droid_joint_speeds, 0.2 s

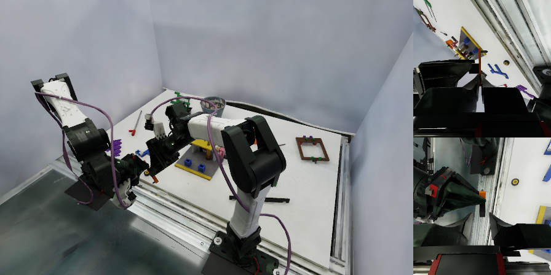R joints 62 89 65 -34 -43 -12, 64 51 149, -42 67 -61, 88 14 -45, 43. L joints -112 71 52 -62 -41 34, 52 87 150, 57 -34 -74, -41 67 -62, 5. Camera -290 -340 692, 68 37 -63, 47 -88 -1

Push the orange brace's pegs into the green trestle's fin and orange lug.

[0.00, -0.01, -0.01, 0.01, 0.00, 0.00, 0.50, 0.00, 0.00, 0.00, 0.00, 0.00, 0.00, 1.00]
